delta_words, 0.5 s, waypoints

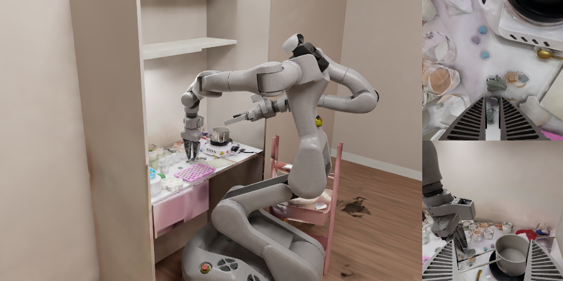R 100 631 2033, -86 38 35, 38 2 92, 119. L -98 816 1985, -2 99 17, 89 9 -45, 23. Camera 836, 0 34 94, 100 0 0

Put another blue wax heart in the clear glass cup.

R open 1 L right 1 down 1 tipaway 0 close 20
